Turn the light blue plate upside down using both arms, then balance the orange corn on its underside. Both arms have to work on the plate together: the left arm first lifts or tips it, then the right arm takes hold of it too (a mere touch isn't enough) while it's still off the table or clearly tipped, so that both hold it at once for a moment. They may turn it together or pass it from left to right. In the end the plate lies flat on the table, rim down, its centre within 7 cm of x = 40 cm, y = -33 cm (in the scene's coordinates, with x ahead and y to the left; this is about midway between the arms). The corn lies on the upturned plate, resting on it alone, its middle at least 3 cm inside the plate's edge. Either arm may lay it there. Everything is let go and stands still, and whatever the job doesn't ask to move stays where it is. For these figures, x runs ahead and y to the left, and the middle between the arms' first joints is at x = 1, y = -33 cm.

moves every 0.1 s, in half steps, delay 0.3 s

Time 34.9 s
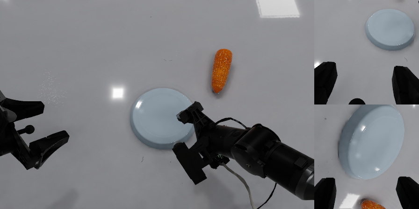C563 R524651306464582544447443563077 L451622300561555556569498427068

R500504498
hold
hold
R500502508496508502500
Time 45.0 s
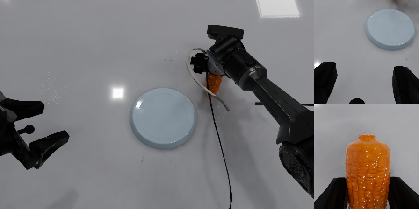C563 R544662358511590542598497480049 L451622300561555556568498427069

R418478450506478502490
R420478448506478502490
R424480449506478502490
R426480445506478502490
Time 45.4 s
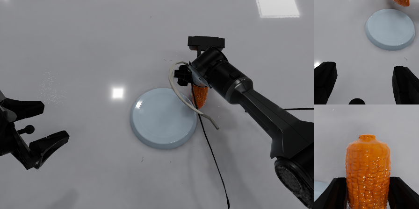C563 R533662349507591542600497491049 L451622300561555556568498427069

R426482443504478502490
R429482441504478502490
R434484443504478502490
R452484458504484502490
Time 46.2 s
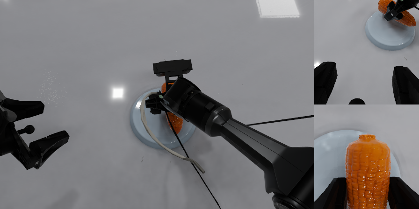C563 R513661331498591542599497512049 L451622300561555556568498427069

R474506495504492502490
R480508501504494502490
R482512503504494502490
R484510503
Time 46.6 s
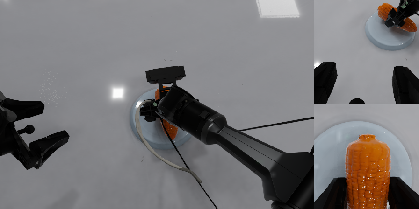C563 R509662328495590543599498516049 L451622300561555556568498427069

R486510505
R488510507
R488510509
R490506508
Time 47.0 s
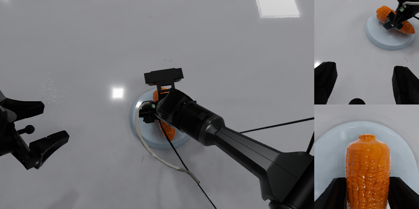C563 R508665328493590543598499517049 L451622300561555556568498427069

R492506506
R492506504
R492506504
R494506504
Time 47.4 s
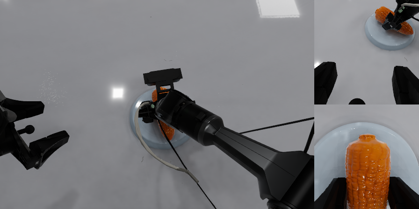C563 R508665329492590544598500518049 L451622300561555556568498427069

R494506502
R494506500
R496504500
R498504498
R498504498
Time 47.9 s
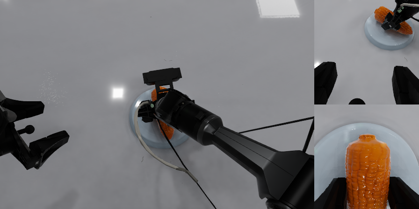C563 R507665329492589544598499518049 L451622300561555556568498427069

R498504498
R498504498498500498522
R500504498498500498522
R500504496498500498518
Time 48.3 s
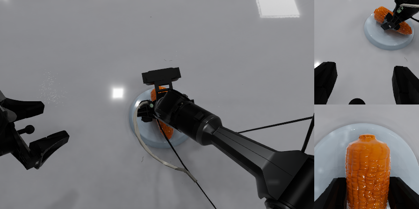C563 R507665329492589545598499519049 L451622300561555556568498427069

R502488500
R502482500
R502484500
R502484500
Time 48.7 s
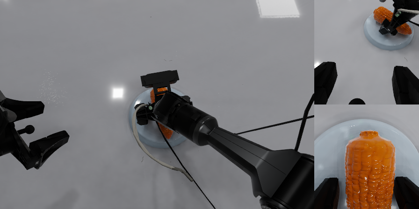C563 R507668329494590543598498519069 L451622300561555556568498427069

R502464490502500502505
R505448478500500502505
R507424468502500504506
R508412464504500504500
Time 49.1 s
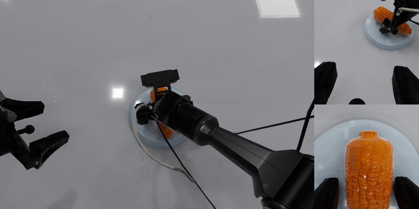C563 R507667329493590544598498519070 L451622300561555556568498427069

R509406468508500508500
R509406474511500513500
R507426484509500512500
R504448490508500510500
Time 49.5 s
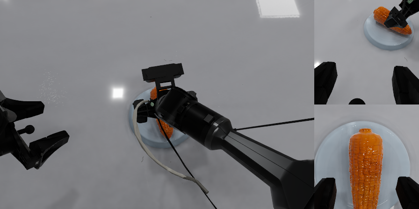C563 R507653325491588546598500519076 L451622300561555556568498427069

R502478494
hold
R500510500
R498514502
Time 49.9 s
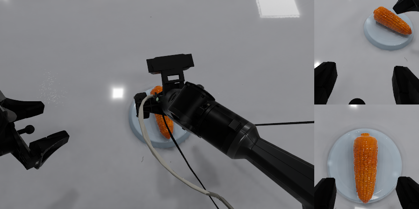C563 R508639322485585551598506520077 L451622300561555556568498427069

R498512502
R498510502
R496508502
R496506504
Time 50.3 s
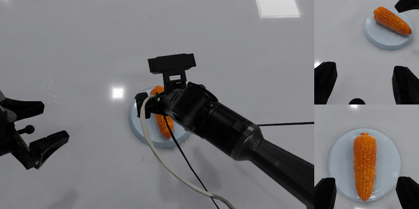C563 R509638322485585551598506520077 L451622300561555556568498427069

R496504504
R496502502
R498500502
hold
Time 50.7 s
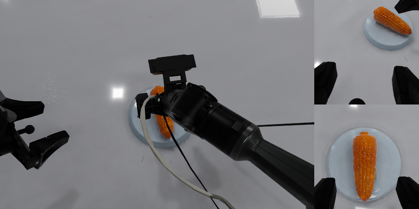C563 R509639322485585551598506520077 L451622300561555556568498427069

hold
hold
hold
hold
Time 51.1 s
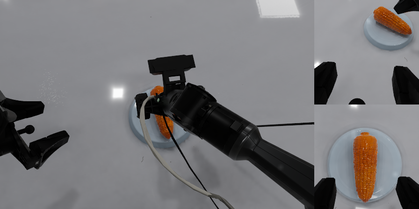C563 R508640322485585551598506520077 L451622300561555556568498427069

hold
hold
hold
hold
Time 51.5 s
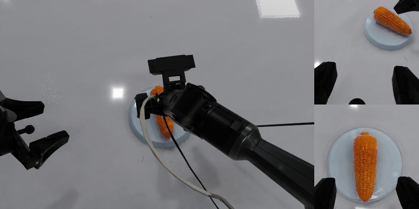C563 R508640322485585551598506520077 L451622300561555556568498427069

hold
hold
hold
hold
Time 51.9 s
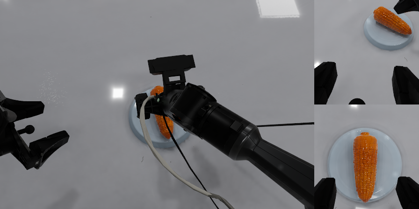C563 R508640322485585551598506520077 L451622300561555556568498427069

done
